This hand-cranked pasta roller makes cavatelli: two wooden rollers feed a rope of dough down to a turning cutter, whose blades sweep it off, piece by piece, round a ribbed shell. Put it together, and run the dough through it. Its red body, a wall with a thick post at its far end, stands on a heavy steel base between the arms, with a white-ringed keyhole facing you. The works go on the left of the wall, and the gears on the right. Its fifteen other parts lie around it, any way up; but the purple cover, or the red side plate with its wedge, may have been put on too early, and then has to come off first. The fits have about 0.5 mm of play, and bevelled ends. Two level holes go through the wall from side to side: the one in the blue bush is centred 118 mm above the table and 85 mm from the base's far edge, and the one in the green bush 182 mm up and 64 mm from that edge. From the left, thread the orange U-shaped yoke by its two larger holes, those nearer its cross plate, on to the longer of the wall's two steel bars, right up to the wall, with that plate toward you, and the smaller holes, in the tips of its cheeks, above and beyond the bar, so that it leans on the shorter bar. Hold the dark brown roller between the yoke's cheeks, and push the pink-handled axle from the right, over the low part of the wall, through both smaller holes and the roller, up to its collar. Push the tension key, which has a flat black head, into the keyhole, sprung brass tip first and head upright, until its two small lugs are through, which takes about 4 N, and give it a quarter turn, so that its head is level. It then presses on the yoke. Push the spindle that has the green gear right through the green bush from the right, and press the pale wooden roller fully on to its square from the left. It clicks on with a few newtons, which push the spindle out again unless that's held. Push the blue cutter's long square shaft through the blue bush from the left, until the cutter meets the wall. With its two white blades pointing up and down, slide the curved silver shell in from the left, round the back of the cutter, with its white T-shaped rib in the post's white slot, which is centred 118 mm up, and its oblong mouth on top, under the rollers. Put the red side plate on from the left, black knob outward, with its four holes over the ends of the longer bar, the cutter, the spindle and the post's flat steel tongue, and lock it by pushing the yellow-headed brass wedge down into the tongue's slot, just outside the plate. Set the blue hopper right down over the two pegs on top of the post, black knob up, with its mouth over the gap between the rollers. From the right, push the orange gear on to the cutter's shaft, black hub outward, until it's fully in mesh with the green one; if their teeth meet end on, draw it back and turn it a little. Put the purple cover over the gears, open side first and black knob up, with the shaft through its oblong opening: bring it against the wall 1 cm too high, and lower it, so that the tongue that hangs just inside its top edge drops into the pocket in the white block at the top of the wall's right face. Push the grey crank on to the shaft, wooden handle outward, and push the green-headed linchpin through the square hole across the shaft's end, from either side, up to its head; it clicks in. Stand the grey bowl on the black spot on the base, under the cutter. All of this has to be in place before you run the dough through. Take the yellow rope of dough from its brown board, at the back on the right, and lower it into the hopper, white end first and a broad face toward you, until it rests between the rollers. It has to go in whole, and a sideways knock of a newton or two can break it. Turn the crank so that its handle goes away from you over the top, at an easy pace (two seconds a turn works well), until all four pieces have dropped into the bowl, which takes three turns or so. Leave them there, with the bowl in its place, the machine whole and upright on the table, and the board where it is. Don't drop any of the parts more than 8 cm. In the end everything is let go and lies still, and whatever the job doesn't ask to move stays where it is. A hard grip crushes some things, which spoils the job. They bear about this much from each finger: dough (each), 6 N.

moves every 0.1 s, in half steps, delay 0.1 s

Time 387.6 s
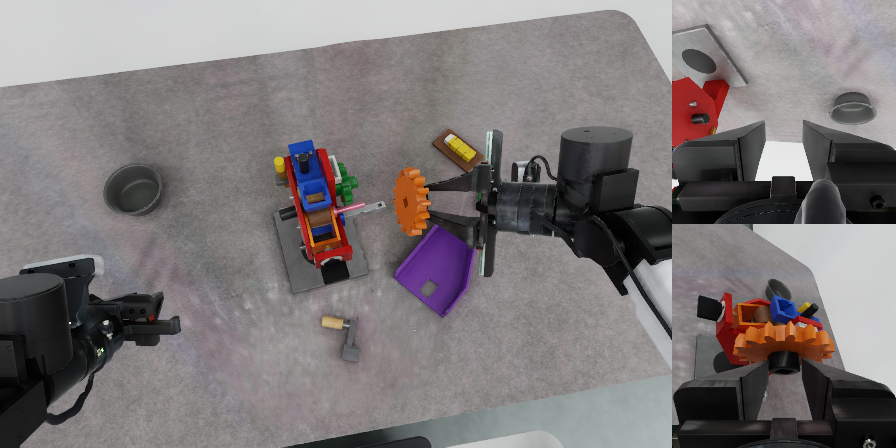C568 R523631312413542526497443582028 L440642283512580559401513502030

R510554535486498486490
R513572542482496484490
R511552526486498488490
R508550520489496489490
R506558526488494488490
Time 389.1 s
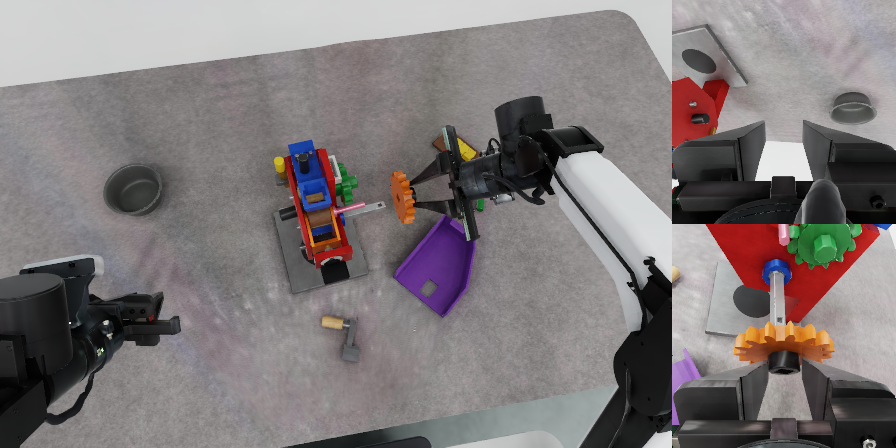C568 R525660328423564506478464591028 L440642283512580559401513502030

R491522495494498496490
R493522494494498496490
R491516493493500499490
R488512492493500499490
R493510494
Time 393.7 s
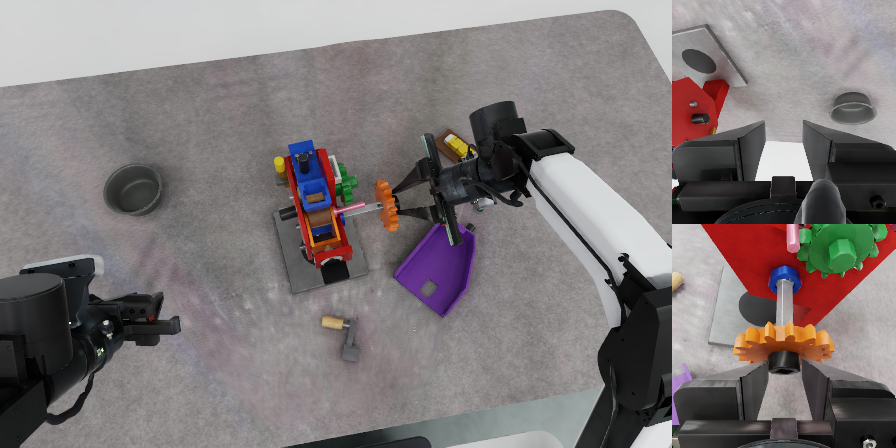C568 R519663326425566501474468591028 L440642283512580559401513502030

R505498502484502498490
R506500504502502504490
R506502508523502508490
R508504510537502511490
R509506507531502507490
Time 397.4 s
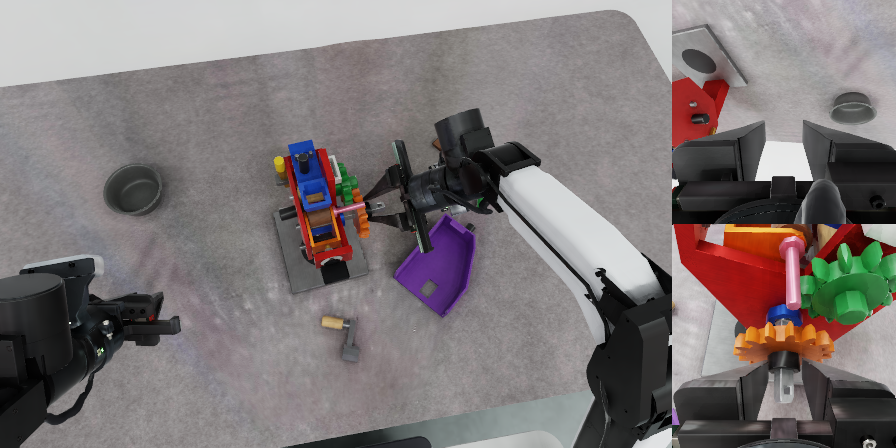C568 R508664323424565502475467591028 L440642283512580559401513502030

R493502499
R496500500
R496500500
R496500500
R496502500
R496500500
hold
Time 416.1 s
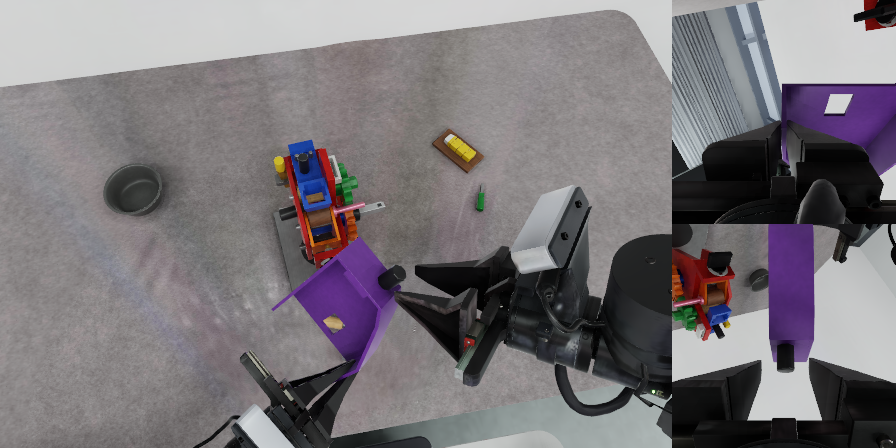C568 R513603279418544538443449435040 L504633262574501567435475572003

R482506510
R488504507
R490502506
R489504505
R488506507
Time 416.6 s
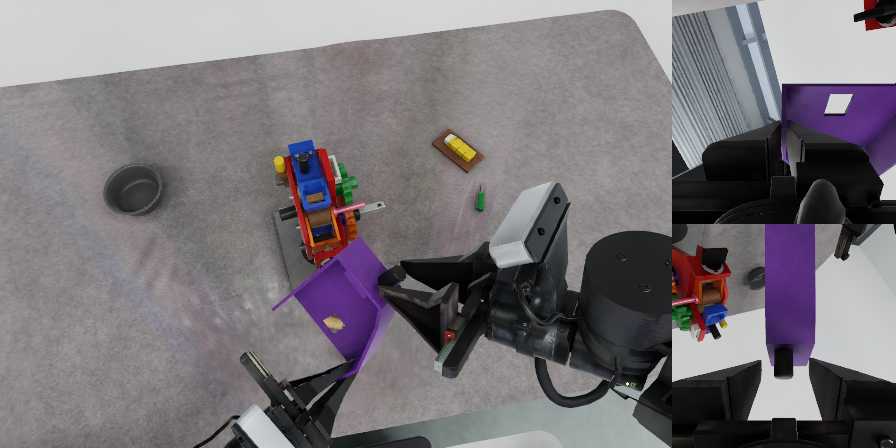C568 R510605280418544538443449435040 L504633262574501567435475572003

R490504506
R493504505
R496502502
hold
hold
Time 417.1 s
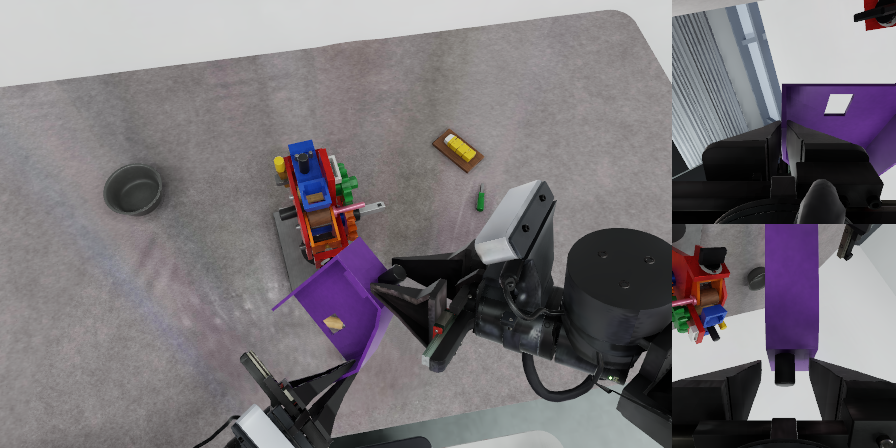C568 R509606281418544538443449435040 L504633262574501567435475572003

hold
R498500501502500499460
R498500501502500499460
R500500500500500500476
R500500500500500500485
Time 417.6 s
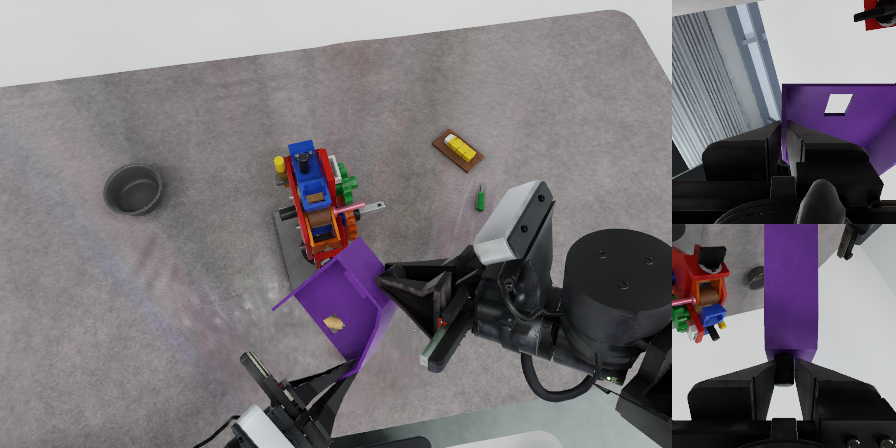C568 R508606281418543538443450435016 L504633262574501567435475572003

R500500500500500500485
R500500500500500500485
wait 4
L500500500500500500514
L500500500500500500514
L500502500500500500510
R499496498 L500508500
R499496498 L500508500
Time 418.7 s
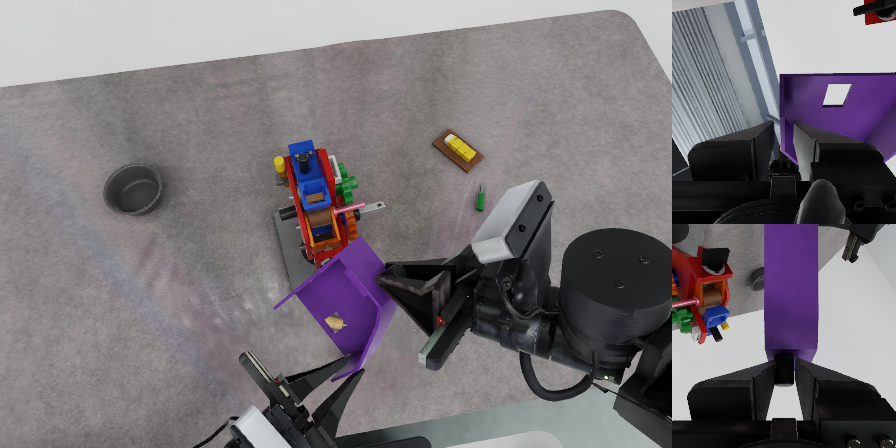C568 R509606282419544538442450436016 L504632262574499567435475572016

R499496498 L500508500
R499496498 L500508500
R499496498 L497506497
L494506496
L486504486
L477502481
L474502480
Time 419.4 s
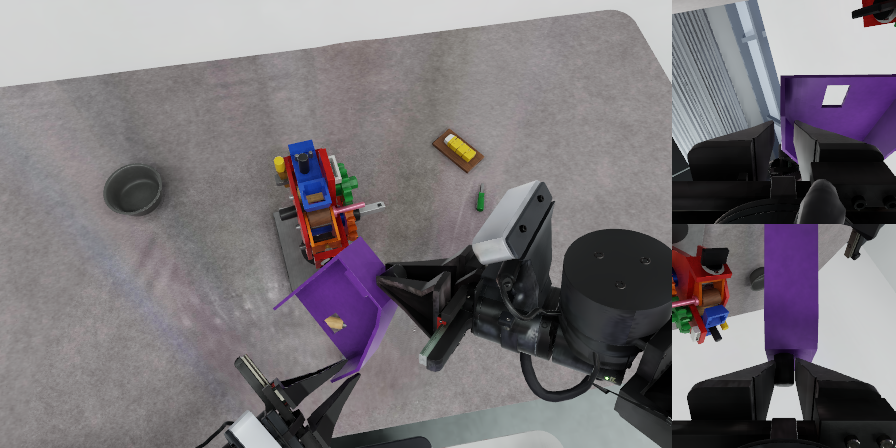C568 R509606281419544538442450435016 L503632260575500567435475572016

L478506483
L483506485
L486504488
L487504490
L487506490
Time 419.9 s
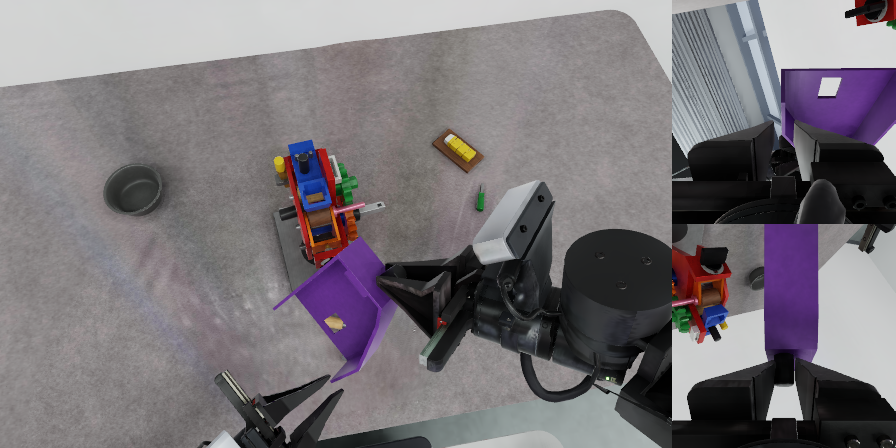C568 R509606281419544538442450435016 L498632256575500566436475572016

L487504490
L488504492
L491504495
L496504500
hold
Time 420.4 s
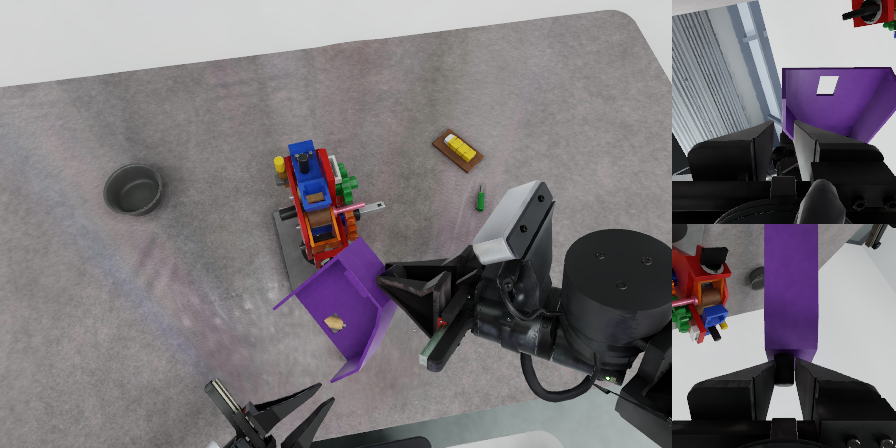C568 R509606281419544538442450435016 L496632254575500566436475572016

hold
R509498505500504496490 L500502500494498500500
R518498512501506493490 L500500500489496500500
R538504530502516484490 L500498500479492496500
R553508543501524476490 L499496498472488494500
R557512554502530473490 L496502495467486494500
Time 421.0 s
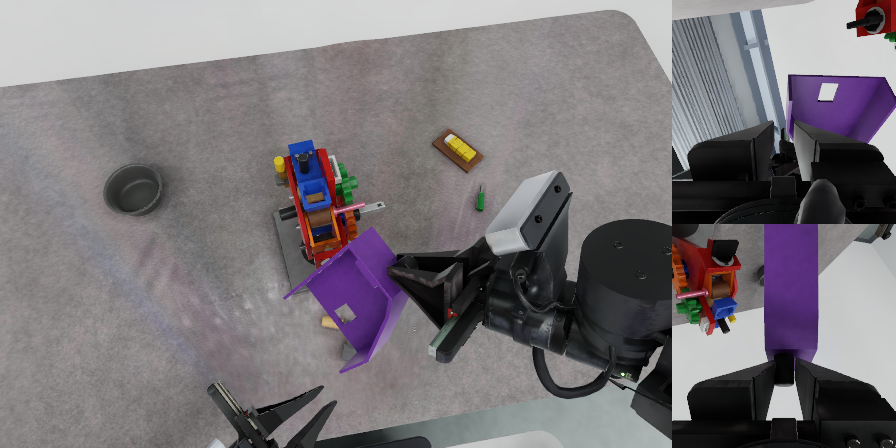C568 R512604284423547543437453438016 L497632253574506567435481573016

R555516559503530475490 L491508495467484494500
R544518549502522480490 L491510495472486496500
R539518553503520481490 L490514496477486497509
R539518562503522481490 L487518495477484497509
R537520563503522481490 L487518495477482497500
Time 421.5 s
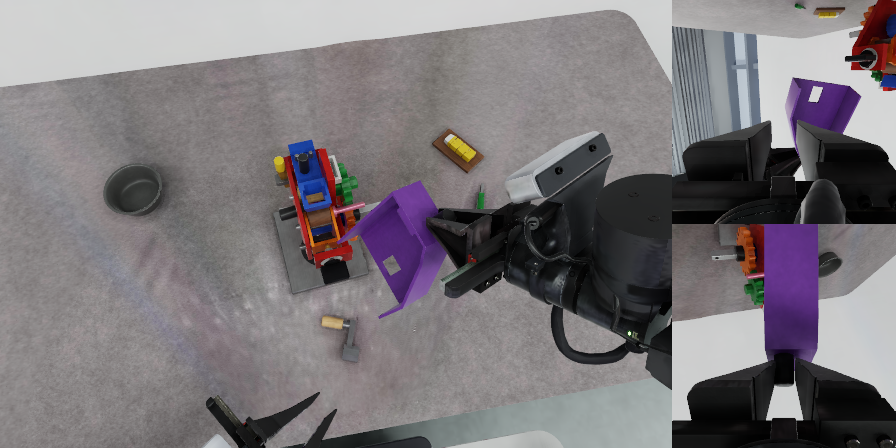C568 R523605297441555558420466451016 L496635251567520571428499569022

R534526566502522480490 L488524498479480496509
R527530569500520480490 L487530501481478495509
R526532574500520480490 L488536503481478497505
R519538572500518478490 L492546506483476501509
R511542569500514478490 L498554510484474502509
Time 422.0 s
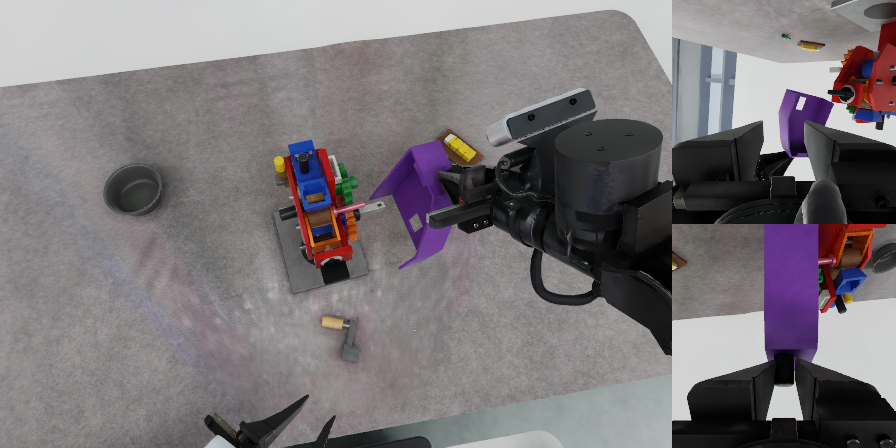C568 R529612315461563567408480465016 L495643251556532576418511556037

R508546566498514479490 L498556512486472502505
R509528542499510487490 L496532510493482499500
R502532536498508486490 L500534515496482502500
R492544544498506484490 L508550520495478504500
R488558550496506480490 L509560522494474507500
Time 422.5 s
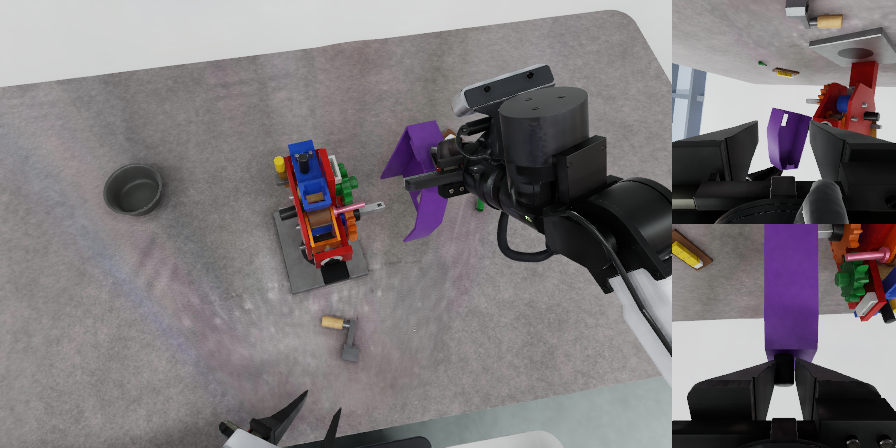C568 R528620326471567568405489471016 L496654253544541580411511543042

R484548535495504483490 L510556524498476505500
R481532523498504486490 L513556525502476504500
R481528517499504487490 L515556526502478504500
R482522508499504492490 L513552525502480504500
R483514501498504494490 L509542522503484503500
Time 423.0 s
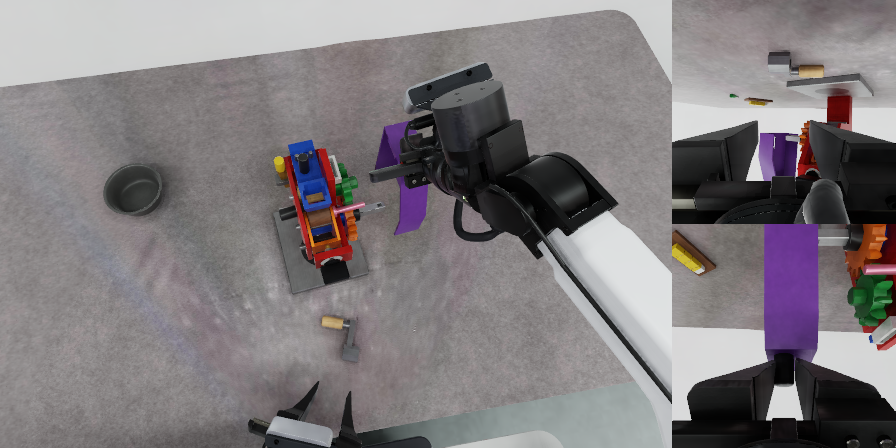C568 R523629332479571567404498472016 L499672257526547584404503528042

R487506499 L505534517503486503500
R493508499 L502526516503488501500
R499512498498504494490 L501518513503490501500
R497512497498504494490 L498514512504492500500
R492510497498504496490 L498512510504494500500
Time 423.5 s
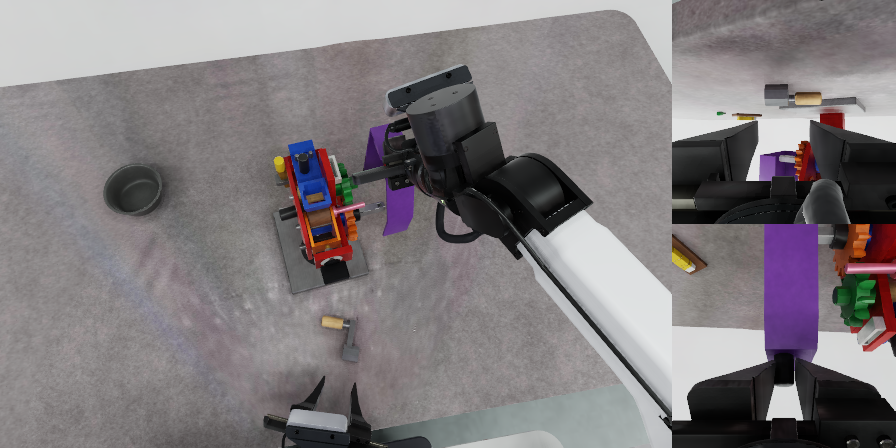C568 R518629331479571567404498472016 L500681260519548585402499522042

R491510495 L498510510503494501500
R492510497498504496490 L497510508503494501500
R497510499498504494490 L497508508503494501500
R497510499498504494490 L496502506503494501500
R497510497498504494490 L496498506504494498500
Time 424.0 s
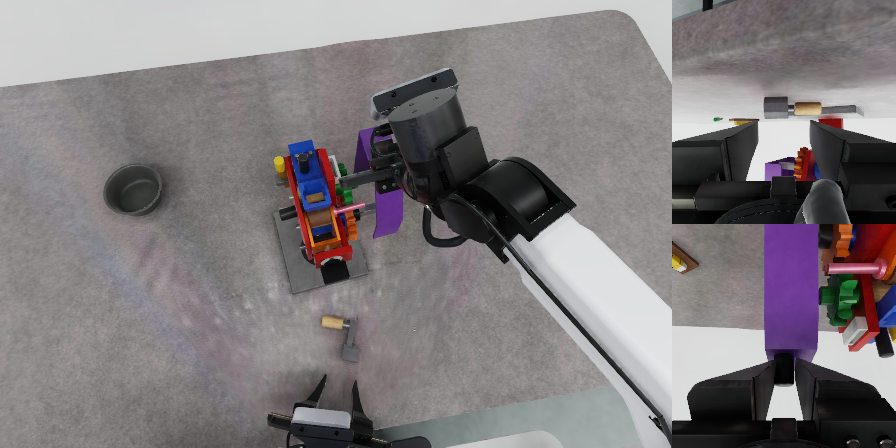C568 R514629330479571567404498471016 L501684261517548586402498520042

R499510498498504494490 L495498504
R504512500497504497490 L495498504
R506512500 L495496504
R506512500 L494498502
R506512500 L496498502
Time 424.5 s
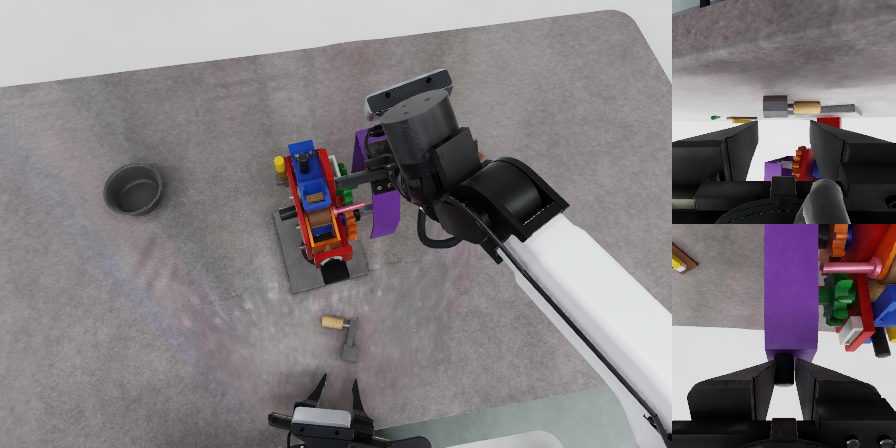C568 R514629330479571567404499472016 L501684262515547587402499518042

R504512500
R504510500
R504508500
R504504500
hold
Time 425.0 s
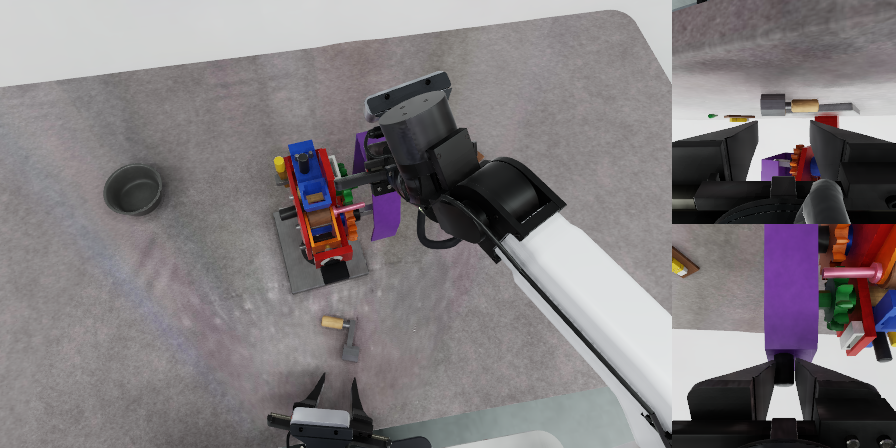C568 R514630330480572567404499473016 L500684262515547587402499518042

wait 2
R497500499
R495500498501502497490
R490500498
R486496497
R486496497
R488496496501500497490
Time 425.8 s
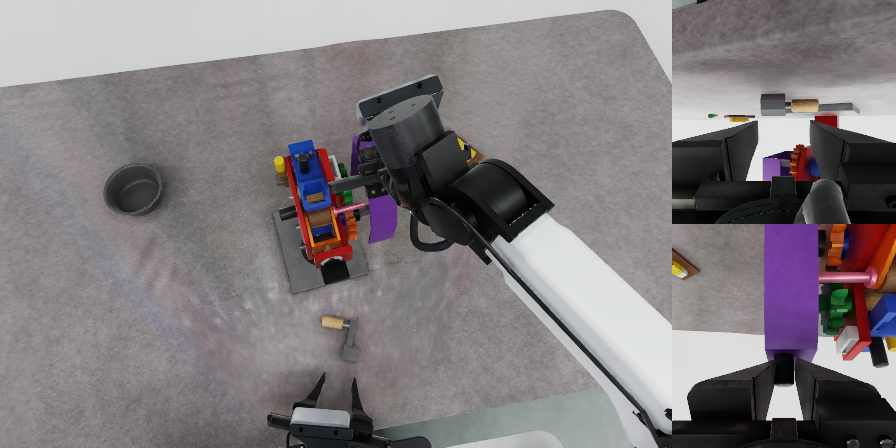C568 R512631329482572567404500473016 L500684262515547587402499518042

R488496496
R490496496
R495496498
hold
hold
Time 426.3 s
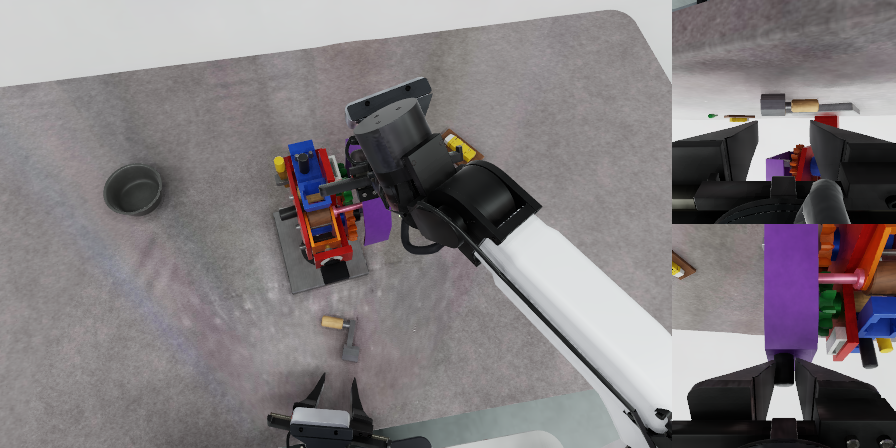C568 R510631328482573566404501473016 L500684262515547587402499518042

hold
hold
R493500499
R488500498
R481500495
R478500494
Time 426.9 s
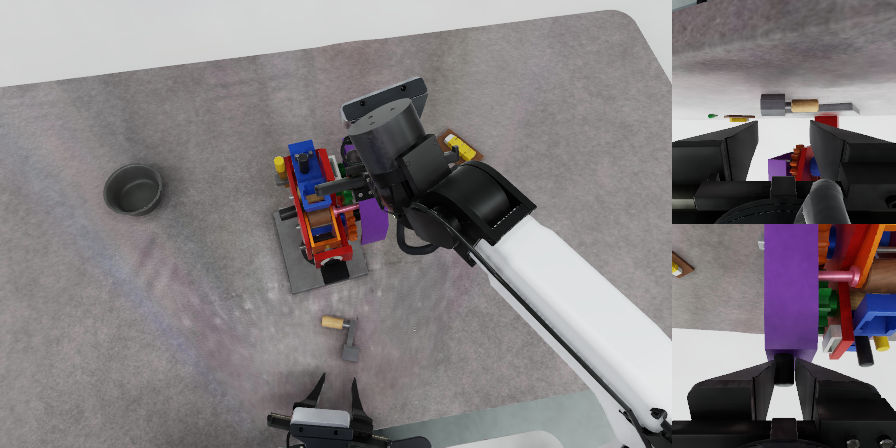C568 R508630328483572567404501473016 L500684262515547587402499518042

R485500495
R490500496
R490500496
R485500495
R485500495
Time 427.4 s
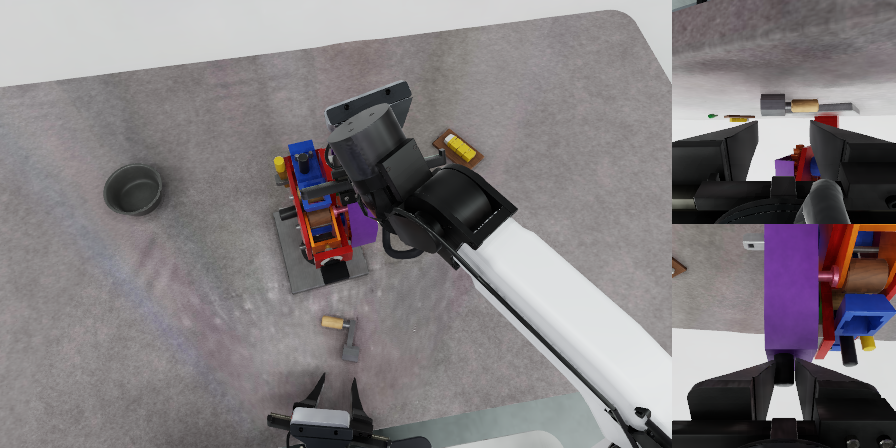C568 R504630327482572567404501473016 L500684262515547587402498518042

R488500496
R492500497
R490500498
R490500498
R492500497
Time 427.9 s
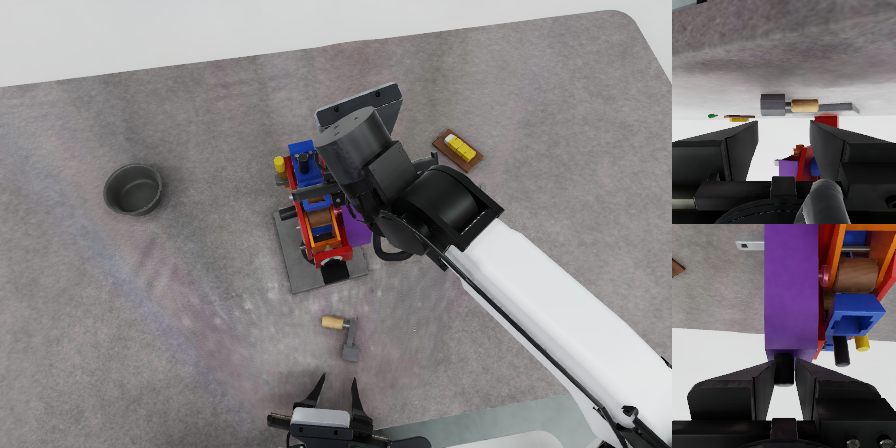C568 R503630327484572567403503475016 L500684262515547587402498518042

R492500497
R492500497
R492500497
R492500497
R492500497
R495500498
R495500498
R495500498
R495500498
R495500498
R495500498
R495500498
R495500498
R495500498
R495500498
R497502499
R497506499
R498510501
R500514500
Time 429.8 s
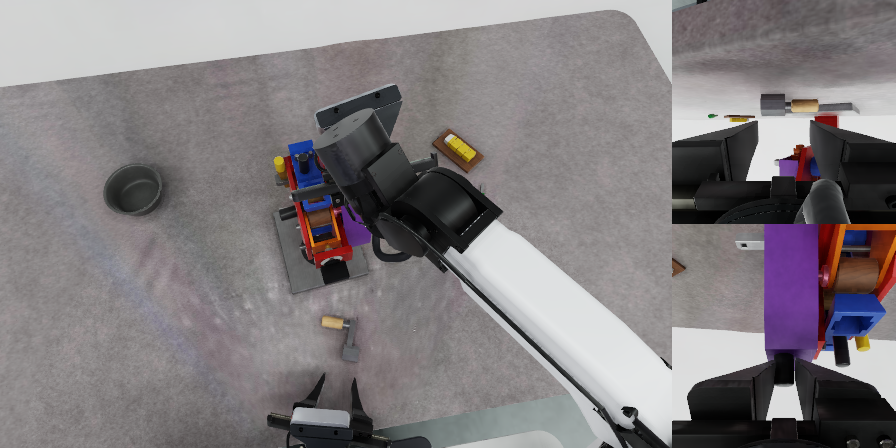C568 R503631327484572568403502475016 L500684262515547587402498518042

R502516499
R504516498
R504518500
R504520500
R504516500
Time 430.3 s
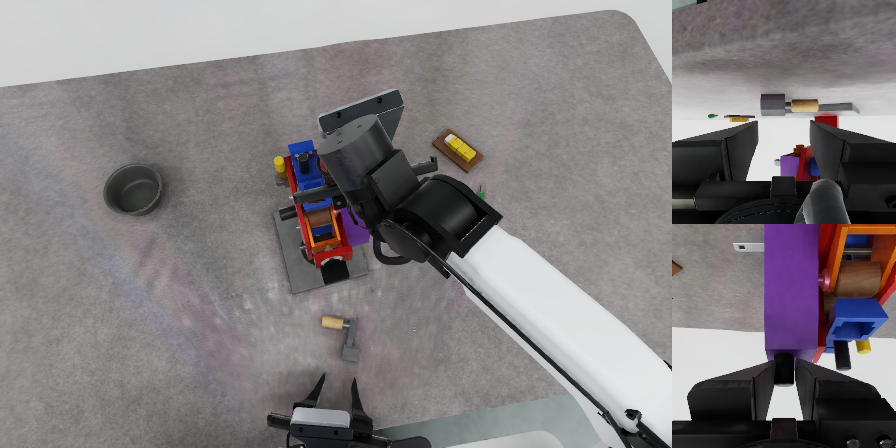C568 R503632327483571569403501475016 L500684262515547587402498518042

R504516500
R504516500
R504516500
R504516500
R504516500
R503514501
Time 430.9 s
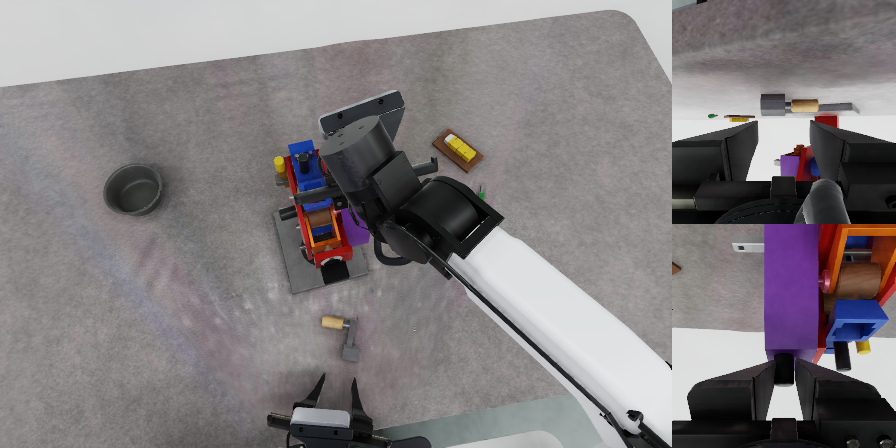C568 R503632327482571569403501474016 L500684262515547587402498518042

R503512501
R504512500
R503512501
R503510501
R503510501
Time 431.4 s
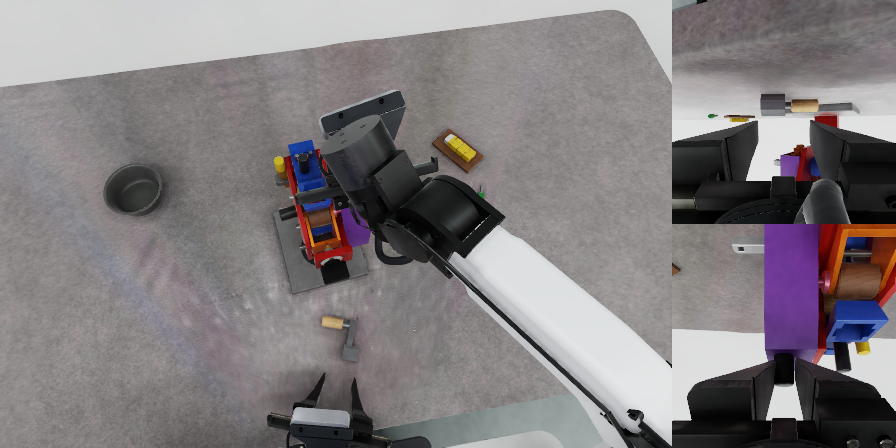C568 R503632327482571568403500474016 L500684262515547587402498518042

R503510501
R503510501
R503510501
R503510501
R503510501
R503510501
R503510501
R500508500
R499508498
R497510499
R497512499
R497514499
R497516499
R497516499
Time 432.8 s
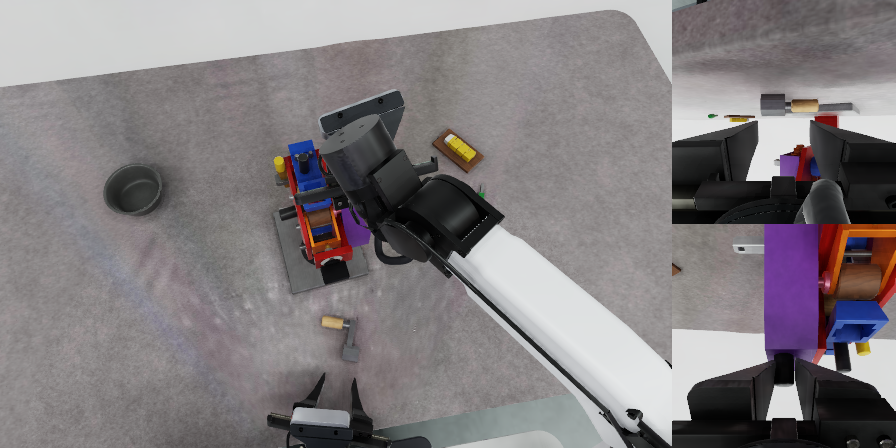C568 R503632327482571568403501474016 L500684262515547587402498518042

R497516499
R497516499
R497516499
R497516499
R497516499
R497516499
R497516499
R497516499
R497516499
R497516499
R497516499
R497516499
R499508498
R502502495
R502504495
R503504492
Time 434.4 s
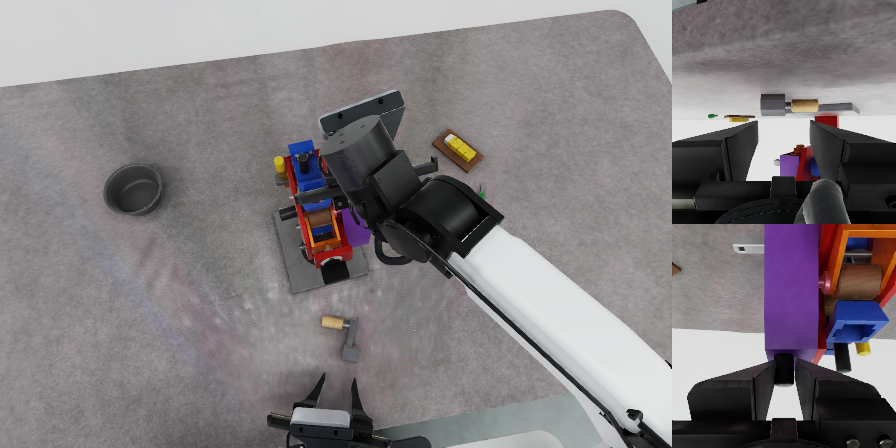C568 R503632327482571568403501474016 L500684262515547587402498518042

R502506490
R504506490
R502504490497500497490
R502500490
R502502490
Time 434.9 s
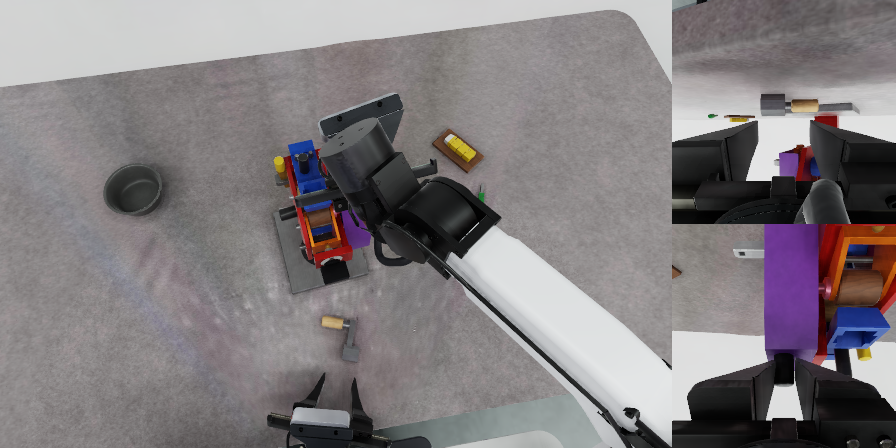C568 R503634327483572568403501474016 L500684262515547587402498518042

R503502492
R503502492
R503502492
R503502492
R502502490
R503502492
R503502492
R503502492
R501502493
R501502493
R502502495
R502502495
R502502495
R502502495
R502502495
R502502495
R502502495
R502502495
R502506495
R501508497
R501510497
R501512497
R501512497
R501512497
R501512497
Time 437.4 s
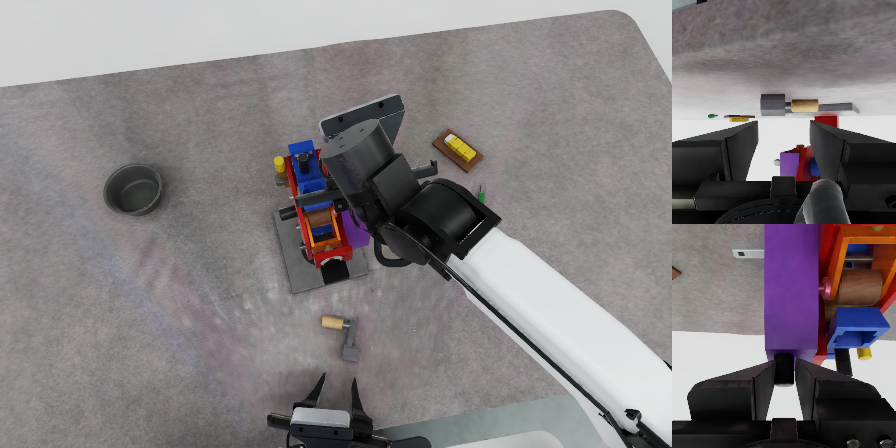C568 R503634327483571568403501475016 L500684262515547587402498518042

R501512497
R501512497
R501512497
R501512497
R501510497
R502510499
R501510497
R501508497
R502508499
R501508497
R501508497
R502508499
R501508497
R501508497
R502508499
R500504500
R500500500499500498490
R500502500500500500514
R500502500500500500509
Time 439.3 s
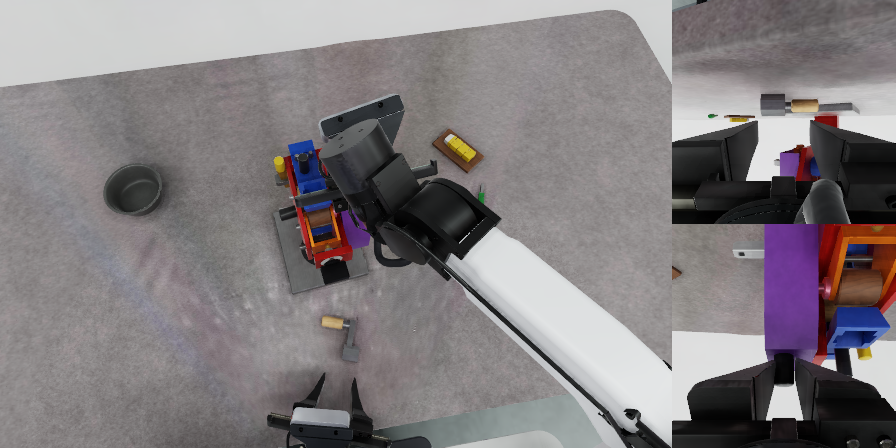C568 R503634326483571568403501475017 L500684262515547587402498518042

R499500503500500500505
R503500507
R506500508
R504500509
R504498505
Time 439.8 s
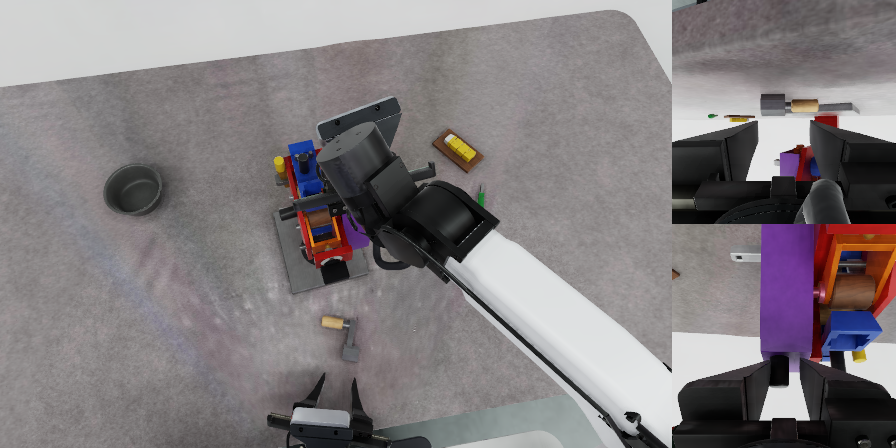C568 R502634325482572567404501473024 L500684262515547587402498518042

R505494502
R507486495
R510480487
R512470476
R515458472
R512454482508504503500
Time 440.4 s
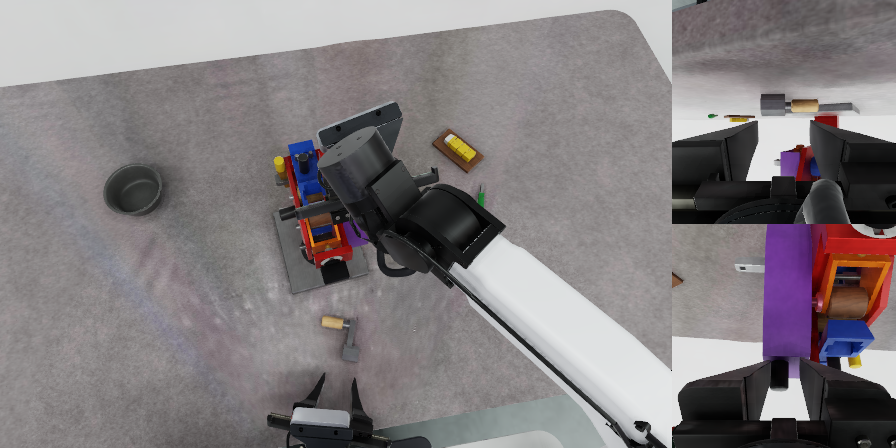C568 R503634321482575564404502471024 L500684262515547587402498518042

R512450497513508505500
R512450512516512506500
R512454519518512506500
R512454523518510506500
R510456524518510506500
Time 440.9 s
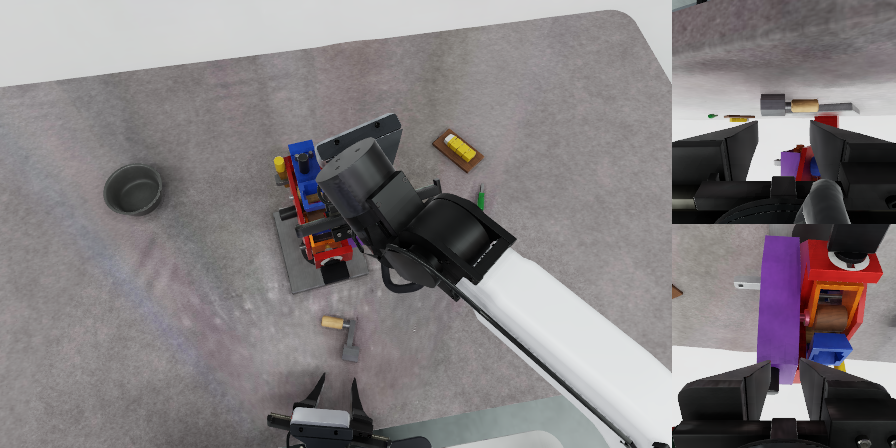C568 R503633316482578560405502469024 L500684262515547587402498518042

R510456524518510506500
R510456524518510508500
R508464518516508506500
R505478513510506502500
R503492507
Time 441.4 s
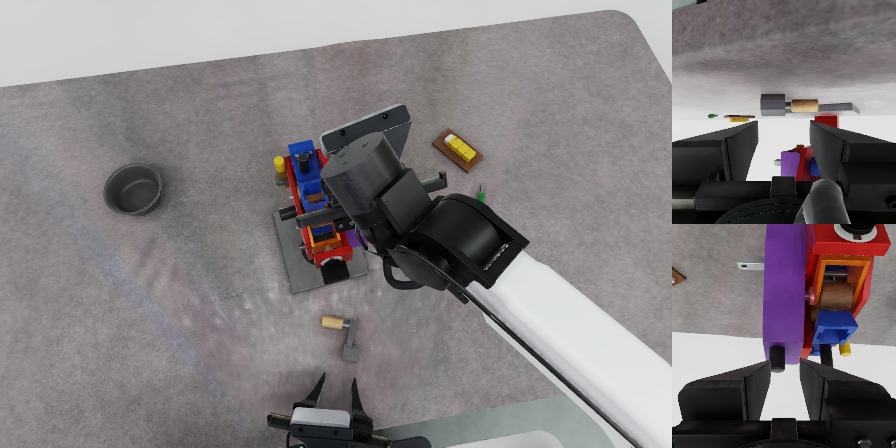C568 R504628318482573566404501472024 L500684262515547587402498518042

R502498504
hold
hold
R501502497497502503500 L509504507
R504502494492504508500 L520508511
R509502485485508515500 L515504511
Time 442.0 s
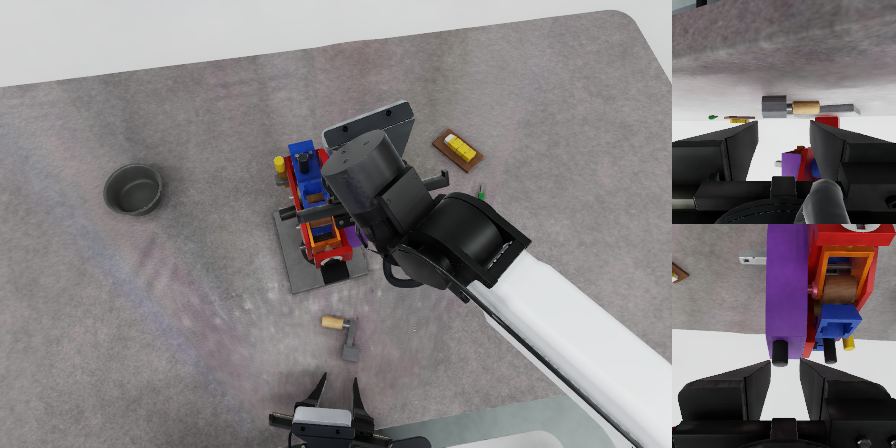C568 R504628319482572567403500474024 L501684262515547587402498517042

R513500479479510522500 L507500506
R515496472477512527500
R513494469473512529500
R513494464470514527500
R514496462470514527500
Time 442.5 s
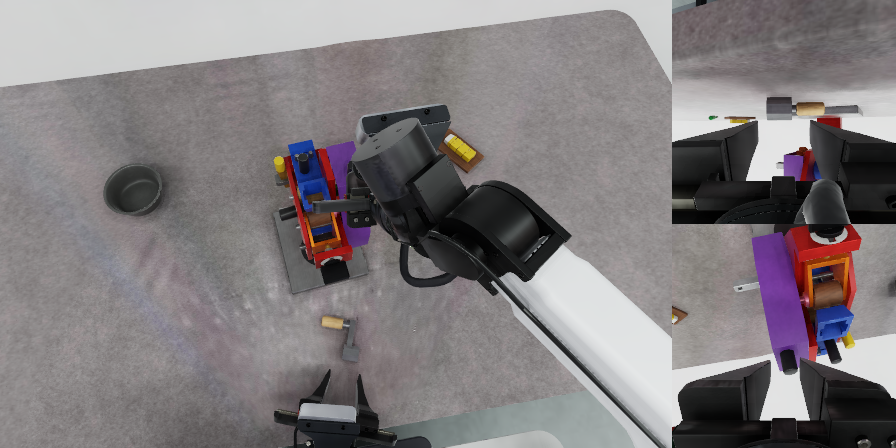C568 R508628314475579556403480486024 L502685263514547587401499517042

R514494460472514527500
R514494460472514527500
R513496458469516526506
R515494457469516524506
R515494457469516524505
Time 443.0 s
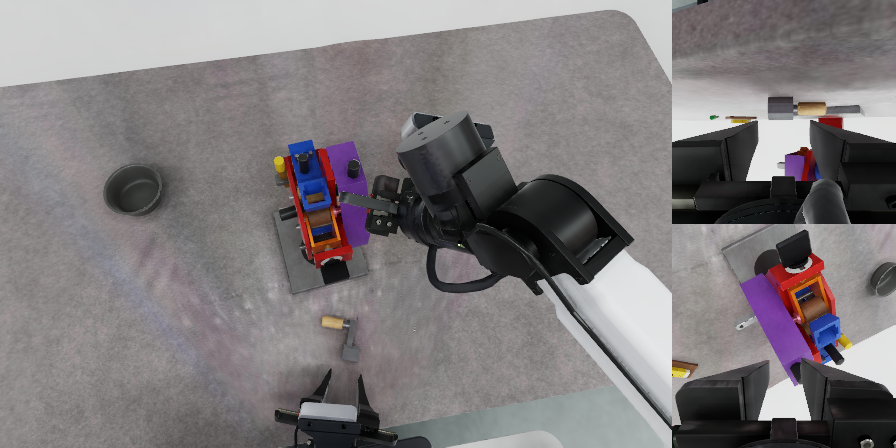C568 R511626306465584542409459505027 L503685263515547587402499517042

R514492455469516524500
R511492454469516524500
R511492454469516524500
R513492453469516524500
R513490453468516522500
